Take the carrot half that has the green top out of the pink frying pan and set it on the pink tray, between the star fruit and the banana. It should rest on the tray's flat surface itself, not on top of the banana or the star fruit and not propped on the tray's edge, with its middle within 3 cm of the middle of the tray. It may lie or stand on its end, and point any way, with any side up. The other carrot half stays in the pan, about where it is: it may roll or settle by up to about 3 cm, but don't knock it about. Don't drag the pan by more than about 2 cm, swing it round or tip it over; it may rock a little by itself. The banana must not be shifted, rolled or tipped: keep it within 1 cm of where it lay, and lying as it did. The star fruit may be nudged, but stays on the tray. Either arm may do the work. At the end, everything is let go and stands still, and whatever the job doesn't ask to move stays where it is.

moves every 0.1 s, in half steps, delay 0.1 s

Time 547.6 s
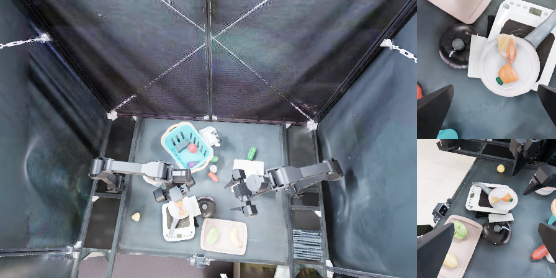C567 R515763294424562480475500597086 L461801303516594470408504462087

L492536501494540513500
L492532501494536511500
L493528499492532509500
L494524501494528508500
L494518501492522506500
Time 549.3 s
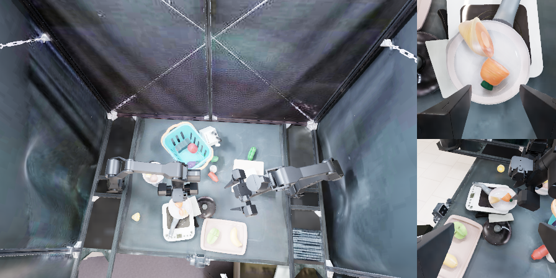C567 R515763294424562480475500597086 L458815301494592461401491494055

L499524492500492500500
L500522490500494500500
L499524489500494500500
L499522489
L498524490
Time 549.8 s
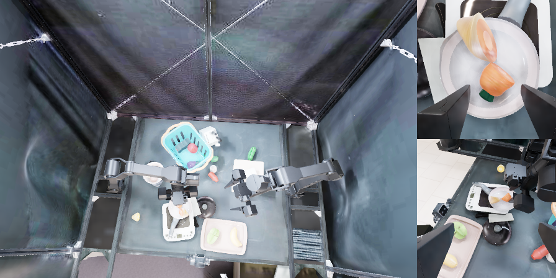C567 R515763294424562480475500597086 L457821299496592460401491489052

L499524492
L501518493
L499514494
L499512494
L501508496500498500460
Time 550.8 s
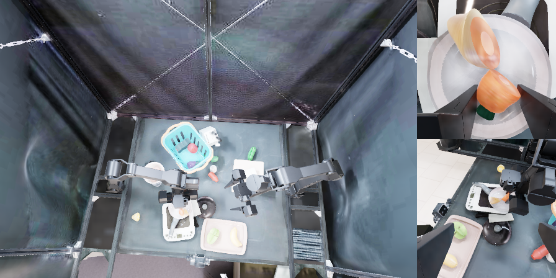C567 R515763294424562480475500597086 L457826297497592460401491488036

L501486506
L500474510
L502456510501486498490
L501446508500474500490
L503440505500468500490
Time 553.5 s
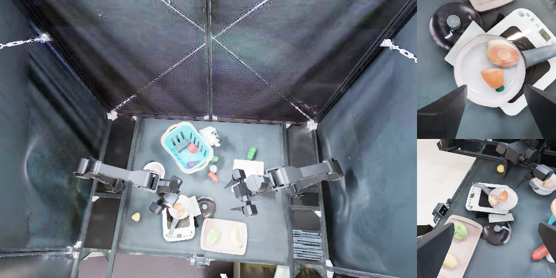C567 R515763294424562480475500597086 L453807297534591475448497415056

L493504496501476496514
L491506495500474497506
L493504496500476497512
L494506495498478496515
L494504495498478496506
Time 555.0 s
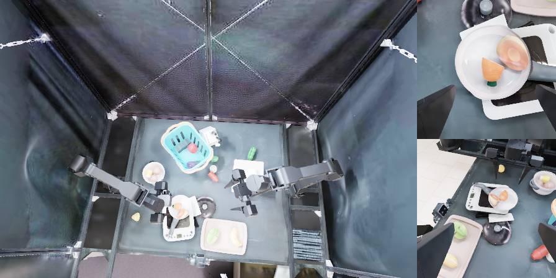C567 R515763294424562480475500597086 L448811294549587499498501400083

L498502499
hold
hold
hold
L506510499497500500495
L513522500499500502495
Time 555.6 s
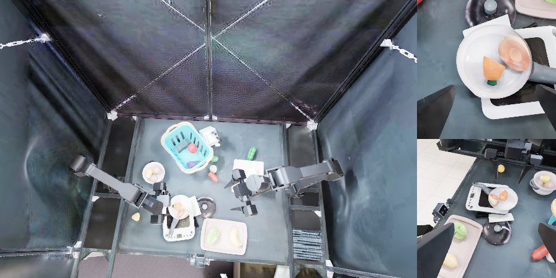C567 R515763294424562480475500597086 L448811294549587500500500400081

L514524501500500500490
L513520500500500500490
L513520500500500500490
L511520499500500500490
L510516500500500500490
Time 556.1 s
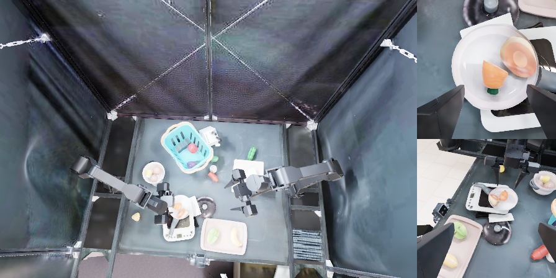C567 R515763294424562480475500597086 L451817294549587500500500400056

L508514499498500499490
L507514501
L508514499500500500495
L507512498499502502505
L506510499
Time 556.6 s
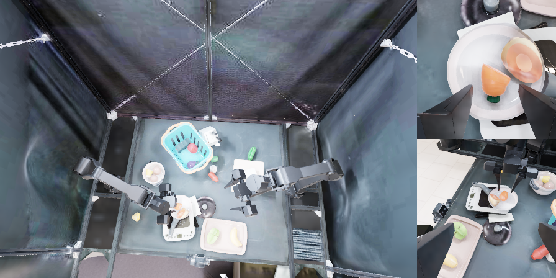C567 R515763294424562480475500597086 L453820294549587500500499400045

L504510501
L506510499
L506508499
L504508501
L504508501
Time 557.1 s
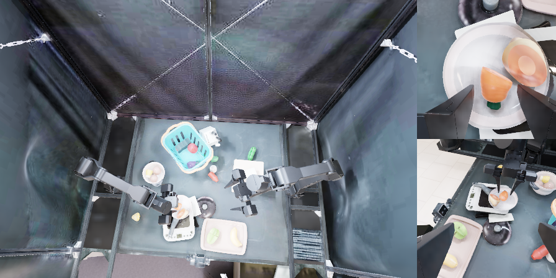C567 R515763294424562480475500597086 L454822294549587499500499400044

L503510500
L504508498
L506508499
L506508499
L506508499
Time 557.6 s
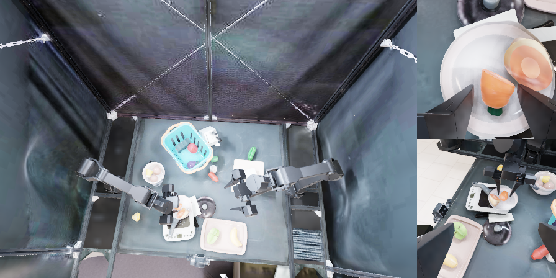C567 R515763294424562480475500597086 L455824294549587499500499400044

L504508498
L503506500
L502504501
hold
L500500500500500500495
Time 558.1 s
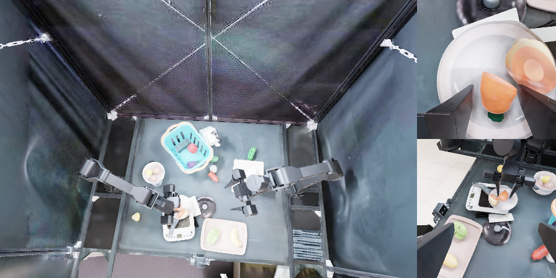C567 R515763294424562480475500597086 L456825294549587499500499400044

L500500500500500500495
L500500497500500500490
L500500500500500500490
L501500498500500500495
L500500500500500500490
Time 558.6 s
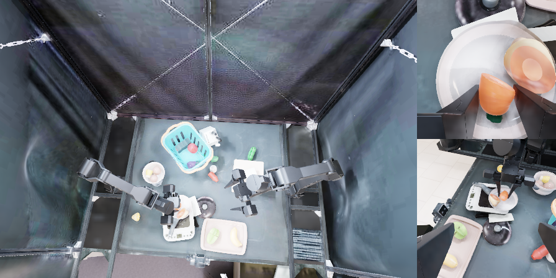C567 R515763294424562480475500597086 L456825294549587499499499400033

L500500500500500500495
L500500500500500500495
L500500500500498500490
L500500500500500500495
L500500500500500500495
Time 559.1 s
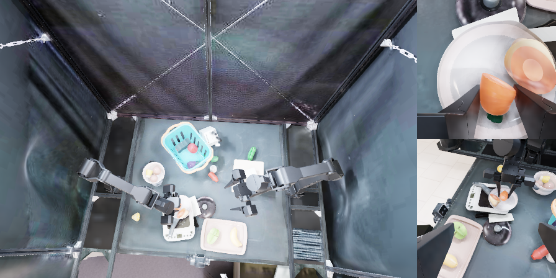C567 R515763294424562480475500597086 L456825294549587499500499400031

L500500500500500500495
L501498498500500500505
hold
hold
hold
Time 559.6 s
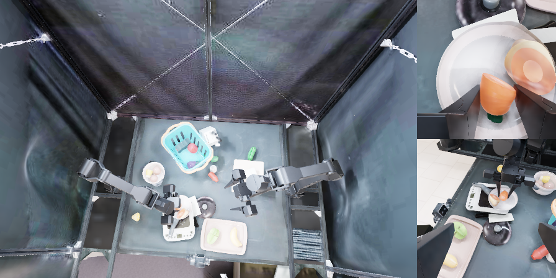C567 R515763294424562480475500597086 L456825294549587499500499400030

hold
L497480500
L493464499
L498432496
L502414494
L524408481500504497500
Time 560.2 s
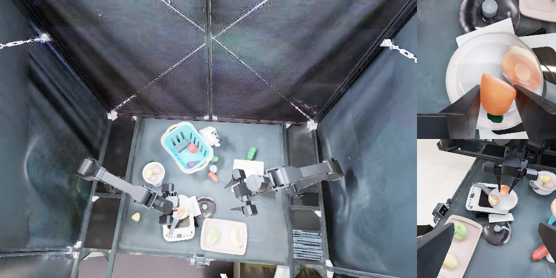C567 R515763294424562480475500597086 L456814293549587499499499400030

L543416470500510497500
L540448473500510497500
L530476483500508497500
L524494486500508500500
L525492485498506499500
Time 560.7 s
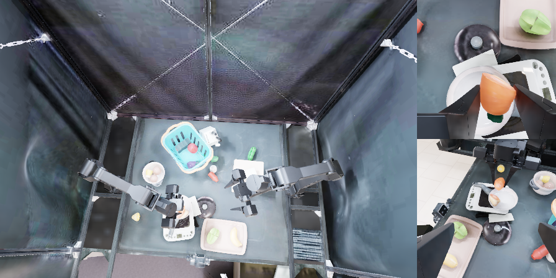C567 R515763294424562480475500597086 L464802288550586496493499400030

L524490483498506499500
L523492485500506500500
L524492486500506497500
L524494486500506497500
L525500485498506499500
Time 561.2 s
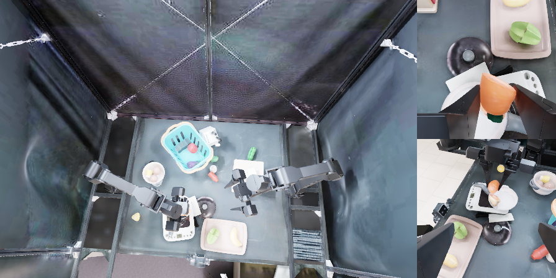C567 R515763294424562480475500597086 L470801284551586492487499401030

L527498483498506499500
L525500485501506498500
L525498485501506498500
L527500483498506499500
L525500485498506499500
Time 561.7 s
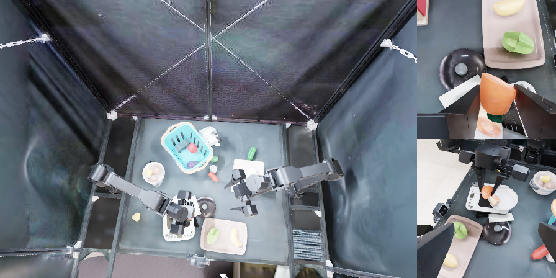C567 R515763294424562480475500597086 L476801280551585490482499402030

L525502485498508499500
L525504485500508497500
L527506486500506497500
L525504485498506499500
L524504483500506500500
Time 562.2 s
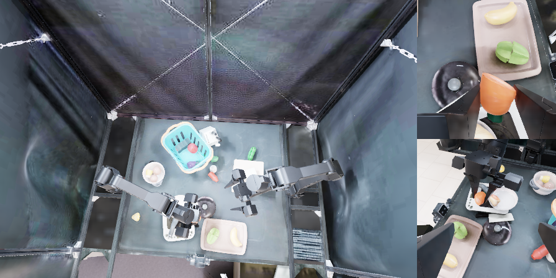C567 R515763294424562480475500597086 L483802276551585486477498403030

L525504482500506497500
L524504486500506497500
L525506485498506499500
L525506485500506500500
L524510486500506500500
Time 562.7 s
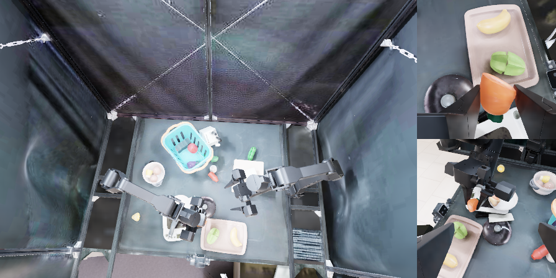C567 R515763294424562480475500597086 L489804272551584483472498404030

L523508485500508497500
L524510486500508497500
L527508486498506499500
L524506486498506499500
L523508485498506499500
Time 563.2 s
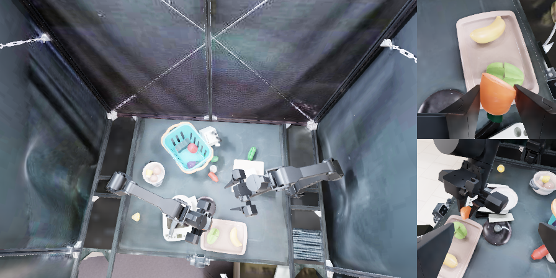C567 R515763294424562480475500597086 L495806269551583480466498406030

L524510486501506498500
L525512485501506498500
L526512488500506497500
L524512486498506499500
L524510486498506499500
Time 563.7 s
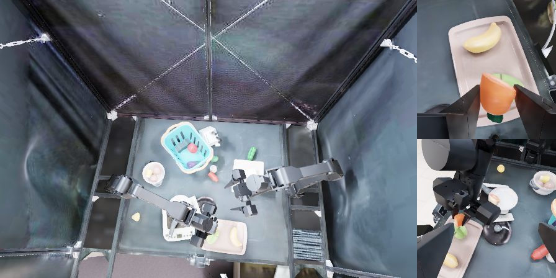C567 R515763294424562480475500597086 L501810265551583477461498408030

L515504491
L514508493500504500500
L519512490500506500500
L521512487500506497500
L520514488500506497500
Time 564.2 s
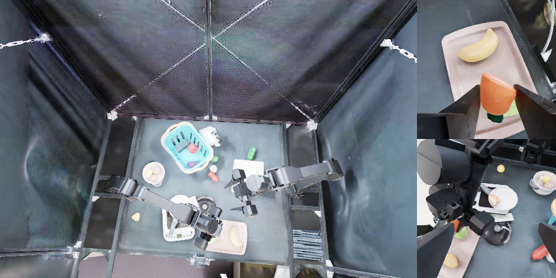C567 R515763294424562480475500597086 L505813262550582475457498410030

L520512491
L516508493
L512506492500502500500
L512508495
L512508495
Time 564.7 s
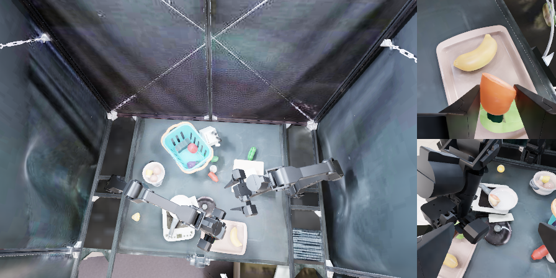C567 R515763294424562480475500597086 L509815260550582473455498411030

L513508497
L511506496
L509506495
L507504495
L508506496
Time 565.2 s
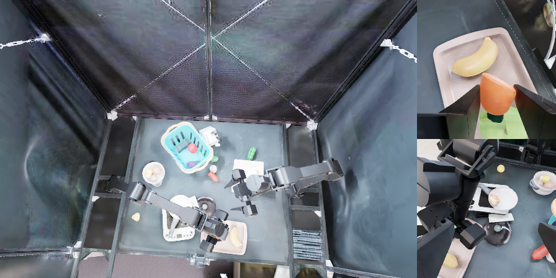C567 R515763294424562480475500597086 L511817259550582473455498411030

L505504497
L505504497
L505506497
L507506498
L507506498
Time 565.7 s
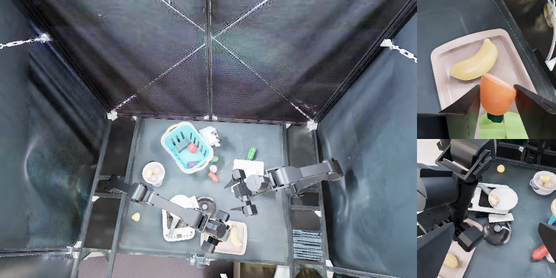C567 R515763294424562480475500597086 L513819258550582473455498411030

L508504496
L507504498
L507504498
L507502498
L505500497
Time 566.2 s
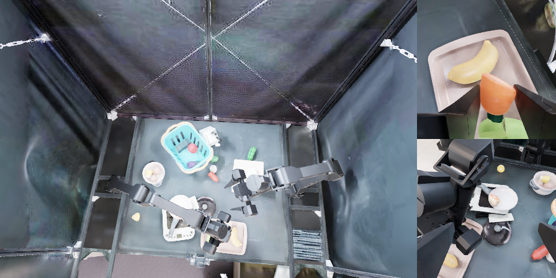C567 R515763294424562480475500597086 L514820257550582473455498411030

hold
hold
hold
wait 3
L503512497500488503500
L504520495503474505500
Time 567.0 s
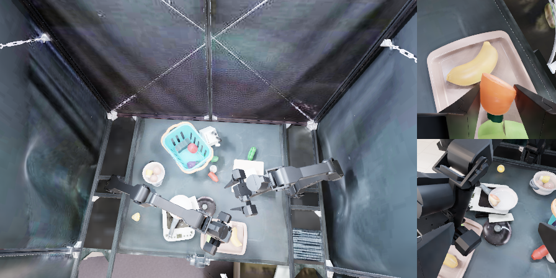C567 R515763294424562480475500597086 L515820257551582474456498410030

L502518494503480505500
L500518497502480504500
L502526501502474507500
L502520501502478504500
L500520500502490504500
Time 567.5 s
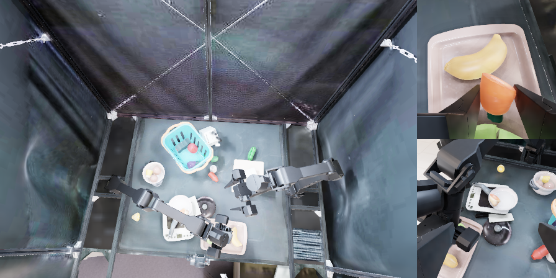C567 R515763294424562480475500597086 L515826256550585488477499403030

L498526499502496501500
L500524500
L498522499
L499524502
L500520500
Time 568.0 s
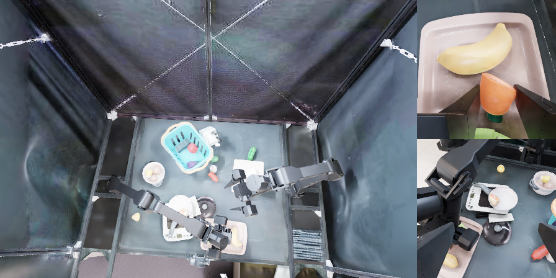C567 R515763294424562480475500597086 L515832256550586489478500402030

L500514500
L500506500
L499504502
L499502502500500500516
L498502499500500500516
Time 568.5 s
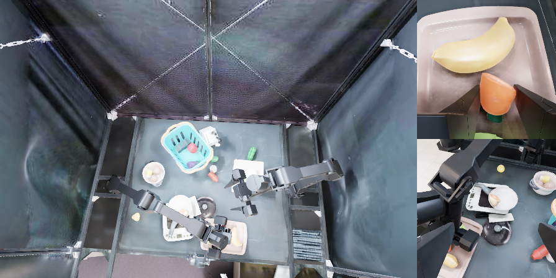C567 R515763294424562480475500597086 L515833256551585489479500402033

L500502500502500501510
hold
hold
hold
hold
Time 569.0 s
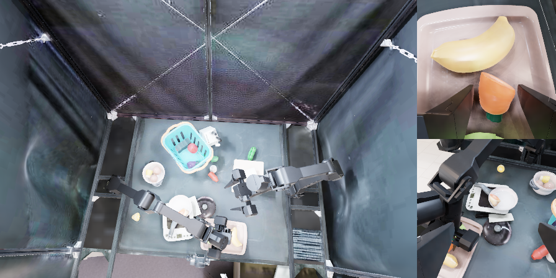C567 R515763294424562480475500597086 L515834256550586489479500402045

L487482503
L476460507
L469432506498500499521
L467418506498500499521
L465406508500500500530
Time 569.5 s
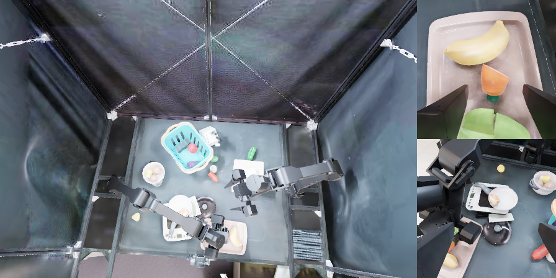C567 R515763294424562480475500597086 L510822257551585489478500402069

L467402506500500500517
L481440505500500500510
L494478501
hold
hold
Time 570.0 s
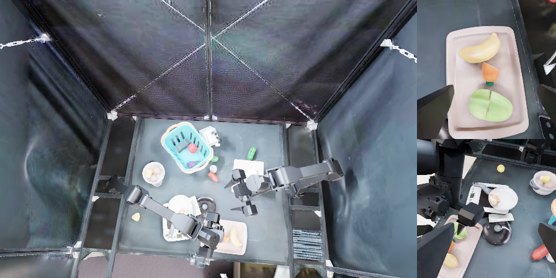C567 R515763294424562480475500597086 L506810258551585489478500402086

hold
hold
hold
hold
hold
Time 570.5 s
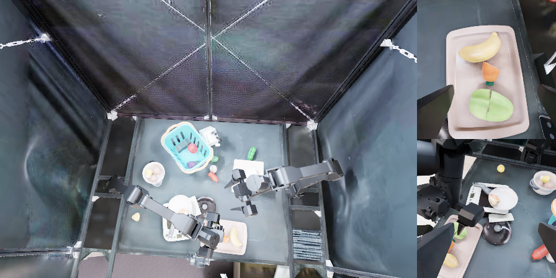C567 R515763294424562480475500597086 L506810258551585489478500402086

hold
hold
hold
hold
hold
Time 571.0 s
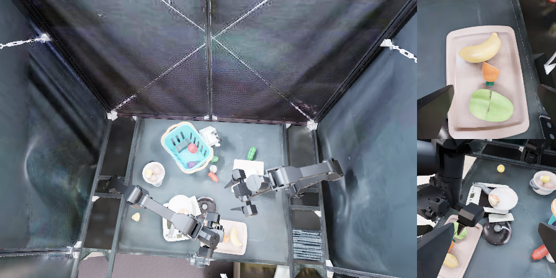C567 R515763294424562480475500597086 L506810258551585489478500402086

hold
hold
hold
hold
hold
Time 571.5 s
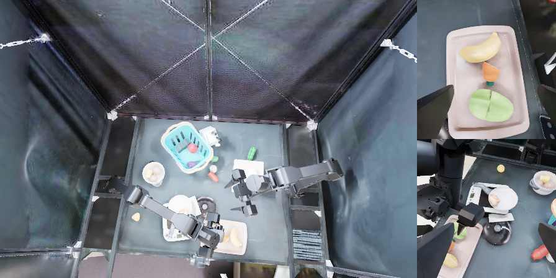C567 R515763294424562480475500597086 L506810258551585489478500402086

done
